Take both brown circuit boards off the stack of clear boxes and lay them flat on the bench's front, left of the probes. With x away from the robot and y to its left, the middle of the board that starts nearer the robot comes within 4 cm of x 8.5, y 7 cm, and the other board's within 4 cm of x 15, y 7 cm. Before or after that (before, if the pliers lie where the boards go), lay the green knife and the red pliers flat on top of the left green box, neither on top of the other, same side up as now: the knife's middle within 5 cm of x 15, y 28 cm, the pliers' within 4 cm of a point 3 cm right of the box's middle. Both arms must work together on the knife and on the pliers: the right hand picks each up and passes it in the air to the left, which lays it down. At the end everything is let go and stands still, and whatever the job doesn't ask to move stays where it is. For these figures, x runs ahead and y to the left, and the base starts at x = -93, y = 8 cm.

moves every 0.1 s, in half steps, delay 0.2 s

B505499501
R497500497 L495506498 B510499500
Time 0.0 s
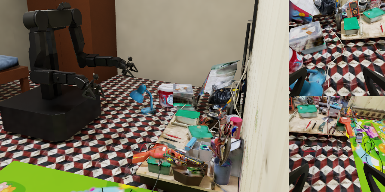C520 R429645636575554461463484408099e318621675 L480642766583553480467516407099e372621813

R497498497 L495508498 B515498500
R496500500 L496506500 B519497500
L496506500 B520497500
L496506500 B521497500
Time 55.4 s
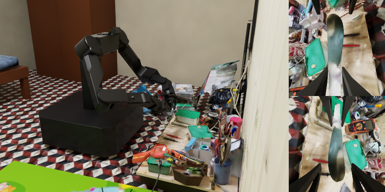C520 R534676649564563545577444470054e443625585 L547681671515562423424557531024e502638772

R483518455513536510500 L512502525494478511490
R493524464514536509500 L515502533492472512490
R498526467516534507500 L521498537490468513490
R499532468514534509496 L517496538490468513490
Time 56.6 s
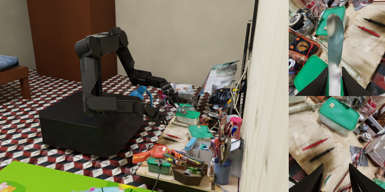C520 R532686626574567509537471412045e427637591 L559684693545560434411536471024e484647779

R500538472515536511500 L514490525485468512490
R501538474517536511494 L517492528487466511490
R499540475517536511494 L515492528487468511490
R498542473517536511494 L515494527487468511490
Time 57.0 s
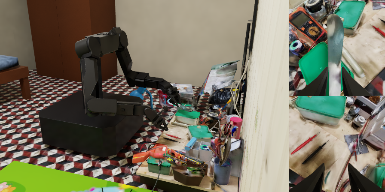C520 R533692619570571497515481403041e427642596 L564684701555561443418525448024e477650777

R496542474517536511500 L517494528487468511490
R497540471515538511495 L516496526485468512490
R497542475515536511500 L518498530487466511490
R499538481516532509500 L517510532488466513490
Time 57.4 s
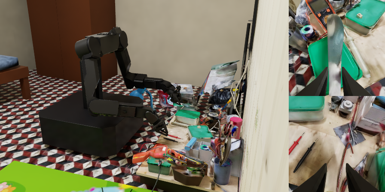C520 R533697611563576486490491401034e429645602 L568685709562563454431514429024e473653774

R501532480514530508500 L513518529488468513490
R501524485509520507500 L511540522490474513490
R504514494508510503500 L506554515491482510490
R507502497504508500500 L501556508493488509490
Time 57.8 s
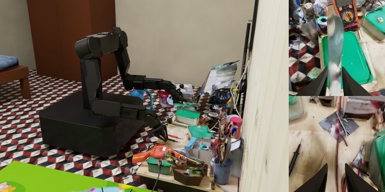C520 R532704607555581480469497405031e431648607 L572686717567565465449505414024e470655769

R506502500504506500500 L499546503496494506490
R507502508 L499536496
R507500506 L500530494
R506500504 L501526491
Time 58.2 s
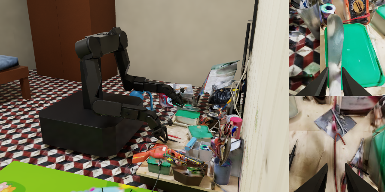C520 R532705605553582479465498406031e432648608 L572695720567567467455501411024e469656767

R507500506 L501520491
R506500504 L500518489
R506500504 L502518489
R506500504 L501520487
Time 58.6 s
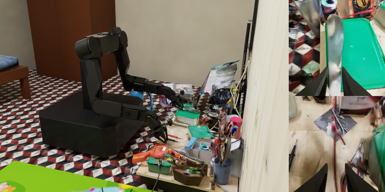C520 R532705605553582479465498406031e432648608 L572699721567567468456500410024e469656767

R506500504 L499516487
R506500504 L499510487
R503500503 L499504487
L499504487
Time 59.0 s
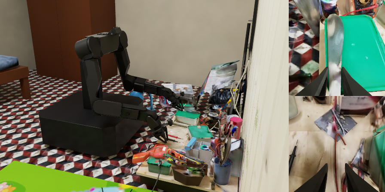C520 R532705606553582480465499406031e432648608 L572702721567567468456500410024e470656767

L499504487
L499504487
L499504487
L498504490
L499504496
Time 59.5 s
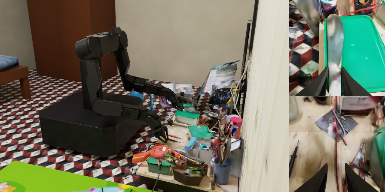C520 R532705606553582480465500406031e433648608 L573702720567567468456500410024e470656766

hold
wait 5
L500502500501500502515
L500502500501500502515
L500502500500500500514
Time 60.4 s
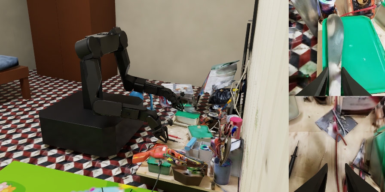C520 R532705606553583480465500406031e433648608 L573702719566567467456500410024e470656766

hold
hold
hold
hold
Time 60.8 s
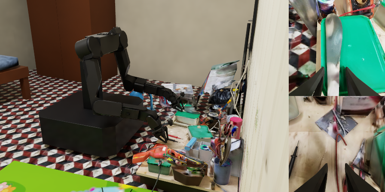C520 R532705606553583480465500406031e433648608 L572702719566568467455499410037e470656766

R500506500 L497490503
R498510501 L495480504
R497522503 L492448507
R495530504 L488420509
R491528505 L495424508497500493500
R491528504 L499422513496500491500
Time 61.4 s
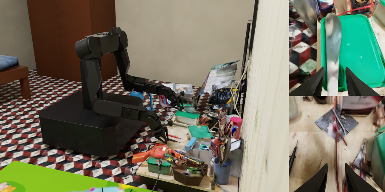C520 R533707606553582480465500406031e433649609 L571699719564570468455499411037e469656766

R493532503 L492418523498500494500
R491538504 L490412530499500492500
R490530502 L497428527500500489500
R492522501 L498438522499500492500
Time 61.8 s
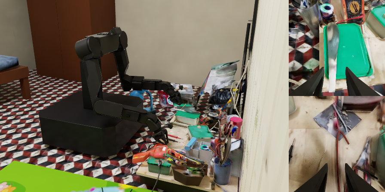C520 R532712607553582480465500406031e434649610 L568686721564570467455498410037e466657768

R496518500 L493448520
R496518501 L496448523502500493500
R496516500 L497452520502500493500
R498510501 L496458519
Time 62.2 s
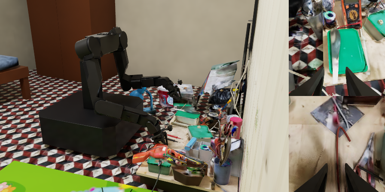C520 R532715607553583480465500406031e434649611 L567679723564569467455499410037e464656770

R500508500 L498464516
R502506499 L499472515
R500506500 L499474513
R499506498 L497472514
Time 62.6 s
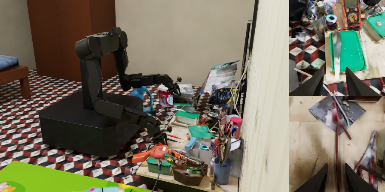C520 R531717607552583480465500406031e435650612 L566675725565568467455499410037e464656771

R500508500 L496468517
R500508500 L498468516
R500504500 L499474513
L500480511
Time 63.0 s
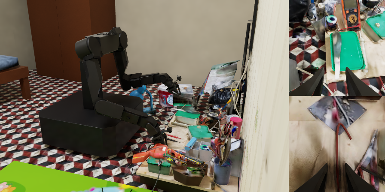C520 R531718607552583480465500406031e435650612 L565672725565569467455499410037e464656772

L500484511
L500484511
L500484511
L500484511
L500484511
L499488509
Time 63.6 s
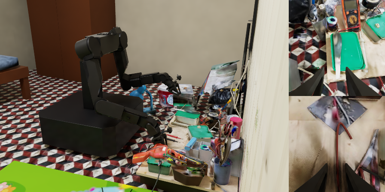C520 R531718607552583480465500406031e435650612 L565671726565568467455499410037e464656772

L499494503
hold
hold
hold
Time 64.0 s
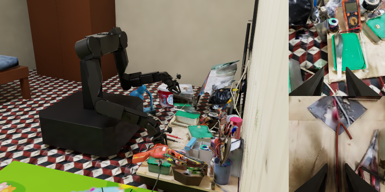C520 R531718607552583480465500406031e435650612 L565670727566567467456500410037e463656773

R500502500500498500495
R500502500500498500495
R499502496498500501492
R499502496498500501492
R499502496498500501492
R499502496498500501492
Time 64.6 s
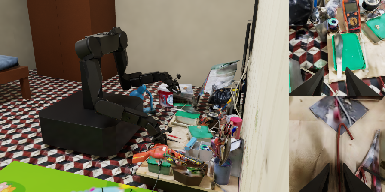C520 R532718607553583481465500406022e435650612 L565669727566567467455500410037e463656774

R499502498498500501492
R499502498498500501494
R499502498500500500495
R500502500500500500495
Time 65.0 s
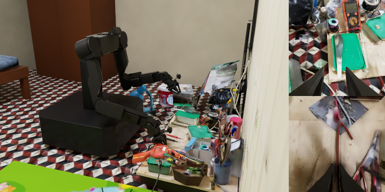C520 R532718607553583481465500406010e435650612 L565669727566567467455500410037e463656774

hold
hold
hold
hold
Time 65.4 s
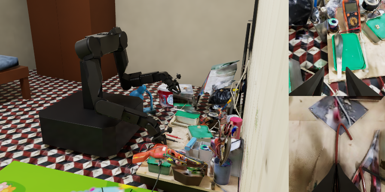C520 R532718607553583481465500406004e435650612 L565669727566567467455500410037e463656774

R499496503498500501506
R498490507
R501484515
R501480519
R501486515
R500494511
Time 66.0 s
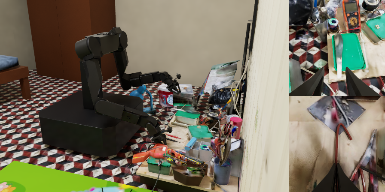C520 R532716607552583479463499407004e435650612 L565669727566567467455500410037e463656774

R494502507
R494502507
R494502507
R494502507
